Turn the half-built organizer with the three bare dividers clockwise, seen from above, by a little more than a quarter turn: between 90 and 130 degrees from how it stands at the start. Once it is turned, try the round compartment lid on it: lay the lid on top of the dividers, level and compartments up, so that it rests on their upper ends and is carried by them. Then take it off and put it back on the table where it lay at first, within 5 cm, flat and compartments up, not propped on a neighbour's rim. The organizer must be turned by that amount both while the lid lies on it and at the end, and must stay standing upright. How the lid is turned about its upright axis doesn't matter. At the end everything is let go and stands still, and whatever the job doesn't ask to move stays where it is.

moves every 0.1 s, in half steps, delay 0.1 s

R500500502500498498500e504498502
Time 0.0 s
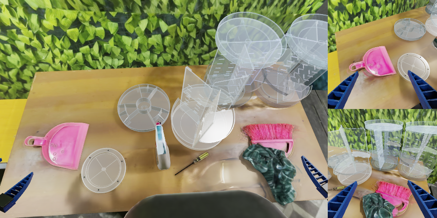C563 R601630285462527589592500539102e591612168 L394636276530558576593499464102e400629175

R496498506500494494500e512494507
R493494512499488488500e525488514
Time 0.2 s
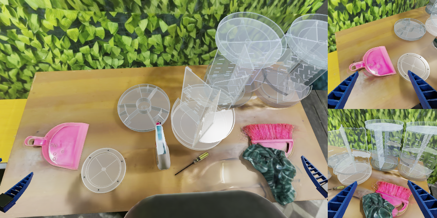C563 R600630286461527588591498541102e592611168 L394636276530558576593499464102e400629175

R489490519499484482500e537482522
R486486525500478476500e546476531
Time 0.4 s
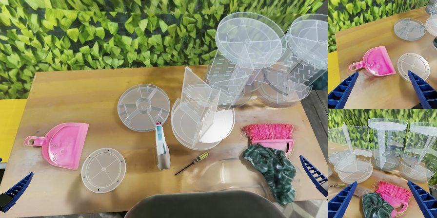C563 R599629288458530585588493546102e596610170 L394636276530558576593499464102e400629175

R482484531500472472500e555470542
R478480537502468466500e561464552
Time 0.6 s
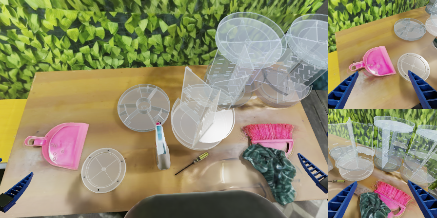C563 R597628290453535581582484555102e601607174 L394636276530558576593499464102e400629175

R471478540503464462500e562458560
R465474542503460460500e562450570
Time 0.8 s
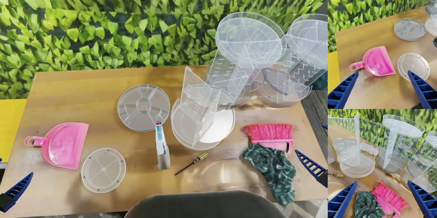C563 R594626294448541575572473565102e607602180 L394636276530558576593499464102e400629175

R461470546505456456500e559444580
R457468547505454454500e552438590
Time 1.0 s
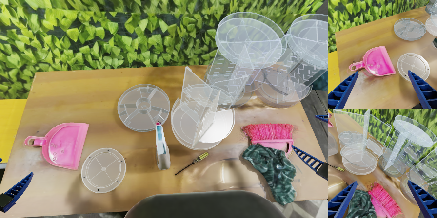C563 R589622300443551564551460576102e615595191 L394636276530558576593499464102e400629175

R449464549507452452500e544432597
R441464548509450453500e533428602
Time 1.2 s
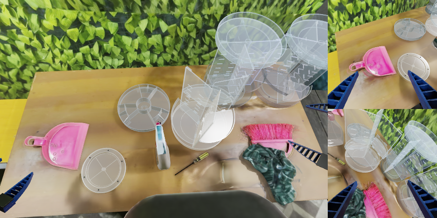C563 R583619305442559556529451582102e619588201 L394636276530558576593499464102e400629175

R435464546509448453500e521426606
R429464543509446453500e509424609
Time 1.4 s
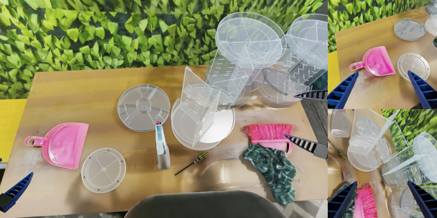C563 R578617308442566549510447584102e620582209 L394636276530558576593499464102e400629175

R425462539511446455500e495424608
R420464535513448457500e483426601
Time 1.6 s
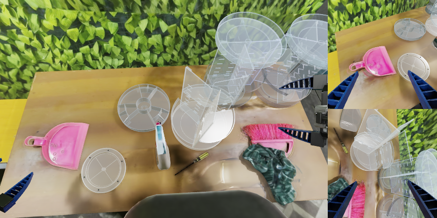C563 R568612313446575538478444580102e620572222 L394636276530558576593499464102e400629175

R418468531513448457500e471428598
R414472524511450459500e462432594
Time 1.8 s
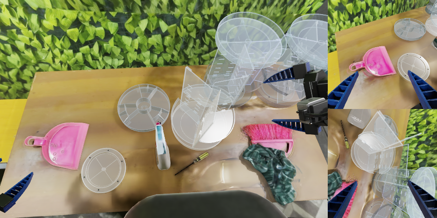C563 R562610315450580534460445573102e617567230 L394636276530558576593499464102e400629175

R415478518510452463500e454438587
R417482513510454465500e447442577
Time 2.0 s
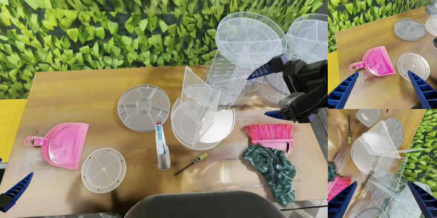C563 R553608317456585528441449562102e613560239 L394636276530558576593499464102e400629175

R423482509508458466500e443446566
R428484503508462470500e444454558
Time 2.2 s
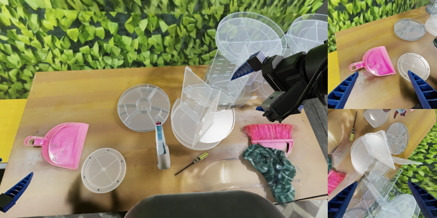C563 R543606318465591524423457548102e606554247 L394636276530558576593499464102e400629175

R436488502508466474500e447462547
R444492498507470478500e453470537
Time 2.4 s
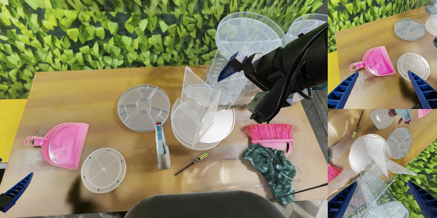C563 R539605317469592522416462539102e602551251 L394636276530558576593499464102e400629175

R456494499505478484500e460476527
R468496498503484488500e471484520
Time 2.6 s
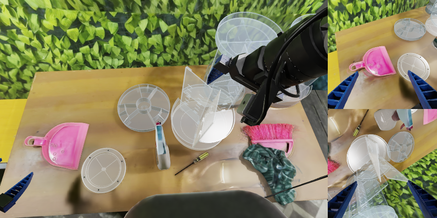C563 R533605317473594521410468530102e597548255 L394636276530558576593499464102e400629175

R482498499503490492500e481490513
R492498501e494496504
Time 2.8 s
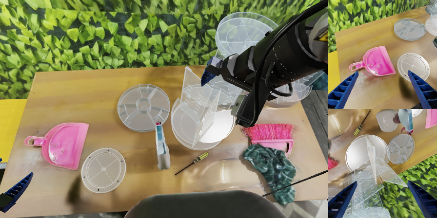C563 R532605317475594521409469528102e596547255 L394636276530558576593499464102e400629175

hold
hold
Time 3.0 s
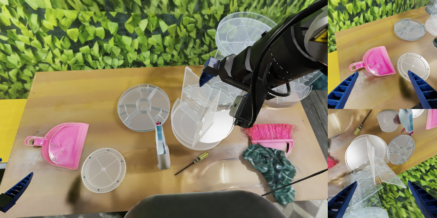C563 R531605317475594521409470527102e596547256 L394636276530558576593499464102e400629175

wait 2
R500526504492502493500e485498517
R502588506475502478500e450502555
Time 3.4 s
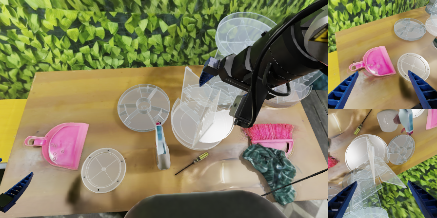C563 R531609318479596518408474529102e592547259 L394636276530558576593499464102e400629175

R508638503464502468500e422510581
R510620497470500472500e433516568
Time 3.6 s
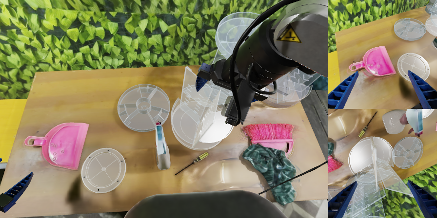C563 R532619318488599508406486531102e587548264 L394636276530558576593499464102e400629175

R508558497485500485500e468512532
R504514500
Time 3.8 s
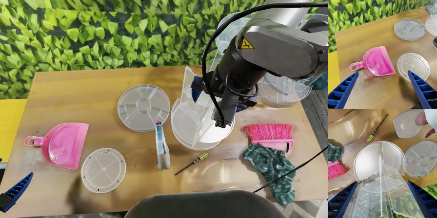C563 R533626318494600502405494531102e583549269 L394636276530558576593499464102e400629175

hold
hold
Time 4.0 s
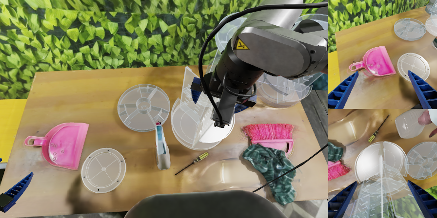C563 R533626318494600502405494531102e582549269 L394636276530558576593499464102e400629175

hold
R500502498500500500460
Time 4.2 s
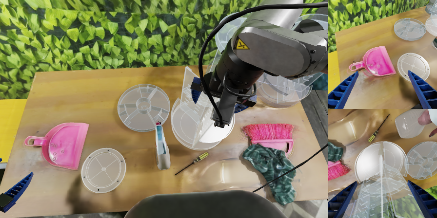C563 R533627318494600502405494531095e582549269 L394636276530558576593499464102e400629175

R500500498500500500460
R500500498500500500460
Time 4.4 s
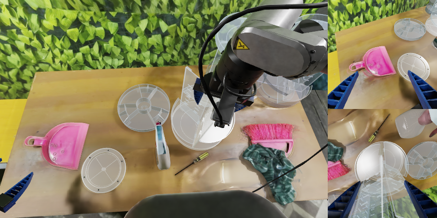C563 R533627318494600502405494531070e582549269 L394636276530558576593499464102e400629175

R500500500500500500460
R500500500500500500460
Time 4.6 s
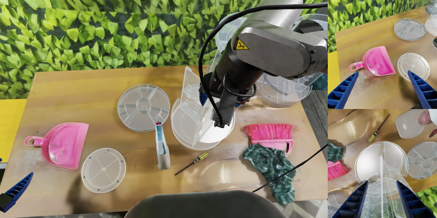C563 R533627318494600502405494531033e582549269 L394636276530558576593499464102e400629175

R500500500500500500460
R500500500500500500474
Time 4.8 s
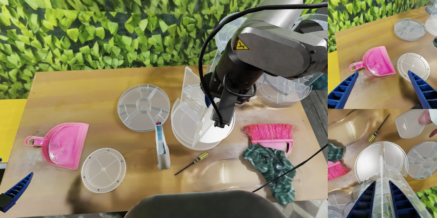C563 R533627318494600502405494531008e582549269 L394636276530558576593499464102e400629175

R500500500500500500492
hold
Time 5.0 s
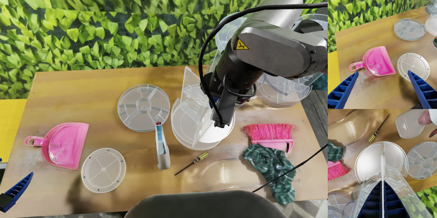C563 R533626318494600502405494531002e582549269 L394636276530558576593499464102e400629175

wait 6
R494494498500506500498
R488488497500512500498
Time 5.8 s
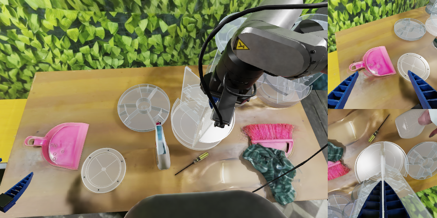C563 R532626318494600502406494533002e582549269 L394636276530558576593499464102e400629175

R480488497500524500498
R474488498502534500498
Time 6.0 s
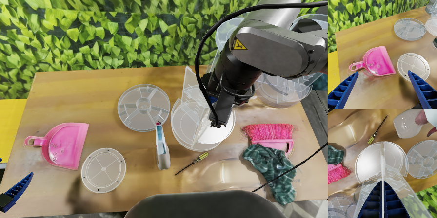C563 R530625317495600502411494545002e580547269 L394636276530558576593499464102e400629175

R474492500502536500498e469472490
R474494500502536500498e467470490
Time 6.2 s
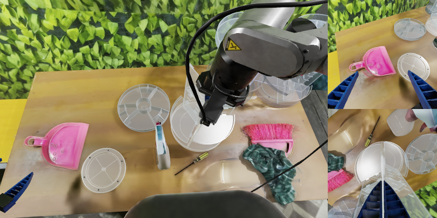C563 R528625316494600502416494554002e578546269 L394636276530558576593499464102e400629175

R482494507502536498498
R480494507502536500498
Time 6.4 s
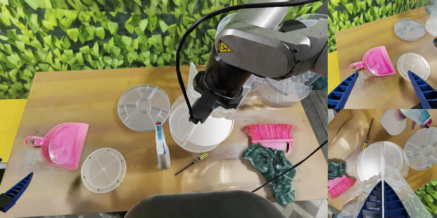C563 R526625316496600503424495565002e575544268 L394636276530558576593499464102e400629175

R481496509504538500498
R483496509502536500498
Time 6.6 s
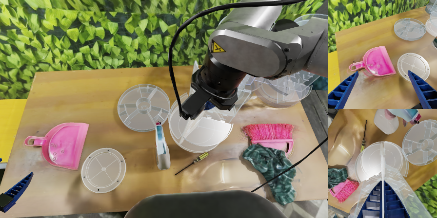C563 R524625317496600504435494576002e572543269 L394636276530558576593499464102e400629175

R483494511502536500498
R485494513502538500498e468486496
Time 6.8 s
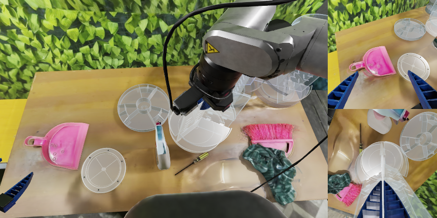C563 R523625317497600504446495584002e570542269 L394636276530558576593499464102e400629175

R485494513502536500498
R489494517502536500498
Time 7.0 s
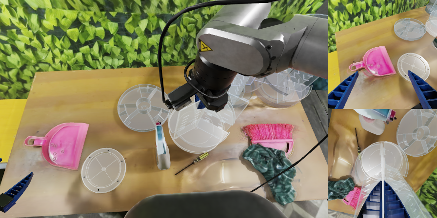C563 R521625318498600505462495592002e566541269 L394636276530558576593499464102e400629175

R489496517502536500498
R489496515502538500498
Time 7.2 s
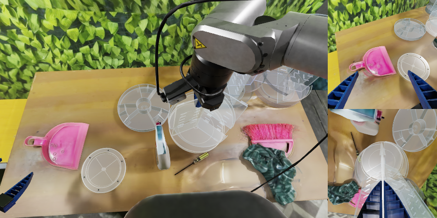C563 R521625319498600505472495596002e564540269 L394636276530558576593499464102e400629175

R489494515502538500498
R489494517502536500498
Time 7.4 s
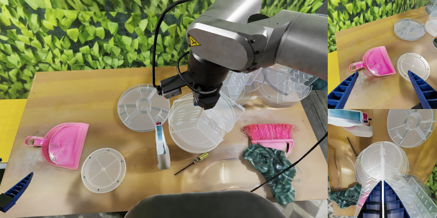C563 R519625321499600505486495599002e561540270 L394636276530558576593499464102e400629175

R493496518502536498498
R493496518502536498498
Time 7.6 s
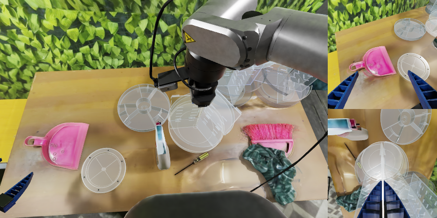C563 R519625322500600506500494600002e558541270 L394636276530558576593499464102e400629175

R495494512502520500498
R497494512502518500498
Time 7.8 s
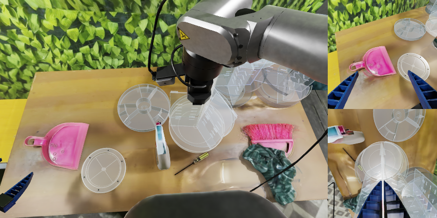C563 R518625323501600506510494599002e556541271 L394636276530558576593499464102e400629175

R497496512502526500498
R495496514502524500498e493510510
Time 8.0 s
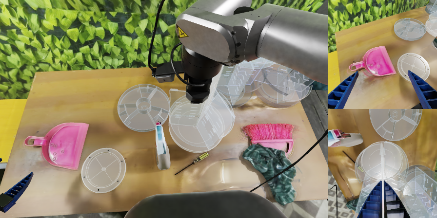C563 R518625324501600506518494598002e556541271 L394636276530558576593499464102e400629175

R497496512500520500498e495512512
R495498510500520502498
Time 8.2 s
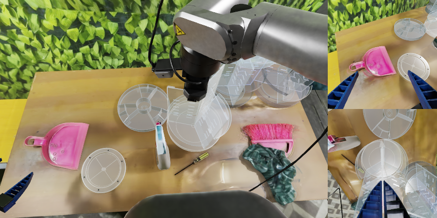C563 R518625325502600506525494597002e555542272 L394636276530558576593499464102e400629175

R497500508500520500498
R500500506500516500498
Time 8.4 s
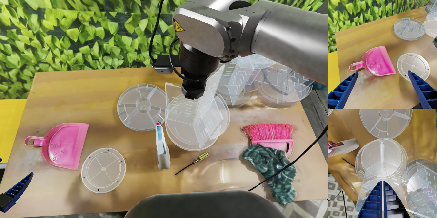C563 R517624326502600506533493594002e554542272 L394636276530558576593499464102e400629175

R499502508500516500498
R501502508500518500498
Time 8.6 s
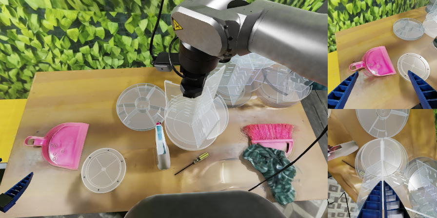C563 R518625327502600506540493592002e553543273 L394636276530558576593499464102e400629175

R500502506500518500498
R500504506500518500498
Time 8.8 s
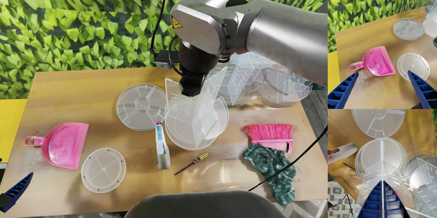C563 R517625327503600506544493589002e552543273 L394636276530558576593499464102e400629175

R500504506500512500498e499512510
R502506504498508500498e503514512
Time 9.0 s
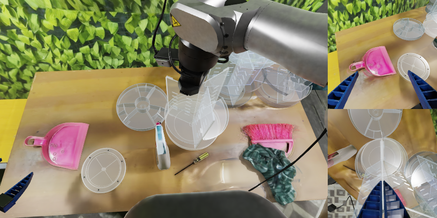C563 R517624328503600506548493587002e552544274 L394636276530558576593499464102e400629175

R502510504498508500498
R502512502500508498498
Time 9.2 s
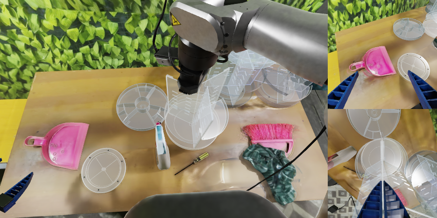C563 R517625329503600506551493586002e552545274 L394636276530558576593499464102e400629175

R504514500498506498498
R504514500
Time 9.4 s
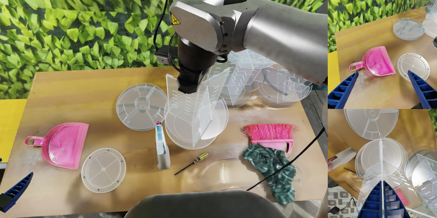C563 R517625329503600506553493585003e552545274 L394636276530558576593499464102e400629175

R504514500
R504512498
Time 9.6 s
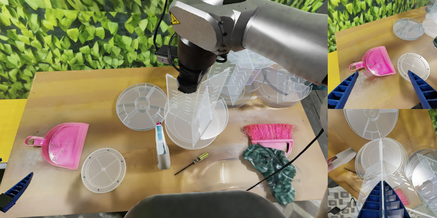C563 R517625329503600506553493585003e552545274 L394636276530558576593499464102e400629175

R504512498
R504514498
R504514498
R504512498
R504512498
R504514498
R504514498
R504512498
R504512498
R504514498
R504514498
R502510500498502498540 L500500500500500500460
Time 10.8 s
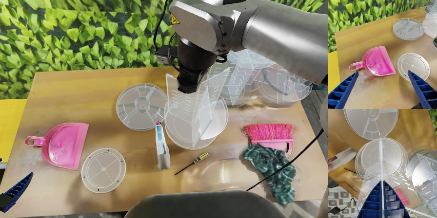C563 R517625329503600506553493585003e551545275 L394636276530558576593499464102e400629175

R502508500498502498540 L500500500500500500460
R500496500500500500537 L500500500500500500460e497468478
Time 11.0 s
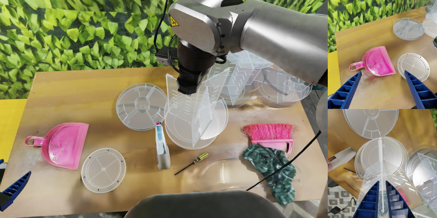C563 R517626329504600505553494584032e551545275 L394636276530558576593499464069e400628174

R498492502502500500517 L500500500500500500460e496458470
R498490502502500500506 L500506496498500500469
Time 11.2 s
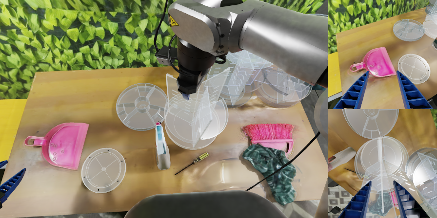C563 R517625329504600505554493584049e551545275 L394636276530558576593499464034e400625173

R498492500 L500500500500500500486
R496492500 Le497460478
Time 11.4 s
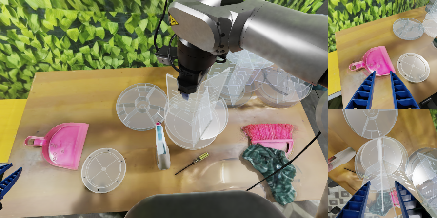C563 R517625329504600506554493584049e551545275 L394636276530558576593499464027e400624172

R496490502 Le496452474
R496490504 L500504498
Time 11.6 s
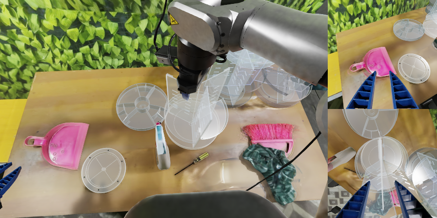C563 R517624329504600506554493584049e551545275 L394636276530558576593499464027e399621170

R496492502
R496496500
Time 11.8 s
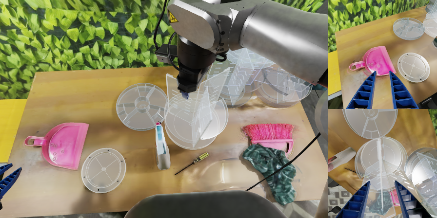C563 R517624329504600506554493584049e551545275 L394636276530558576593499464027e399620170

R496498500e506506504
R496498500e506506504
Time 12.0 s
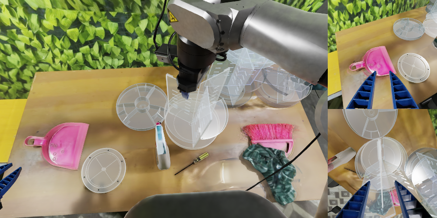C563 R517624329504600506554492584049e551545275 L394636277530558576593499464027e399620169

hold
hold
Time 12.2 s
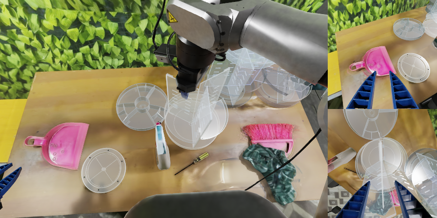C563 R517624329504600505554493584049e551546275 L394636277530558576593499464027e399619169

hold
hold
